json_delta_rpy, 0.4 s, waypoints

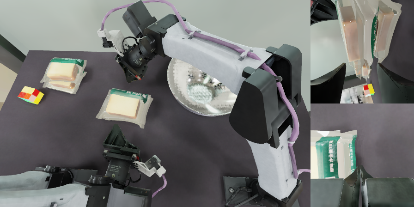R 341 122 97, -5 69 -72, 95 -20 -26, 0. L 151 132 86, 95 -13 -28, -27 4 -96, 50. Camera 54 1 555, 39 4 -92, 4 -100 -3

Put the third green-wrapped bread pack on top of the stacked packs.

{"right": {"position": {"x": -11.5, "y": 1.9, "z": -4.2}}, "left": {"position": {"x": 3.0, "y": -0.9, "z": 1.8}, "rotation": {"roll": 0.4, "pitch": -1.5, "yaw": 0.0}}}
